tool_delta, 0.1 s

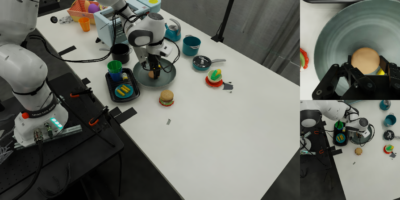R 23 763 794, -1 100 0, -32 0 95, 64. Camera 791, 0 78 62, 100 0 0

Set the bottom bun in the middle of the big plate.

R499500506500499500460
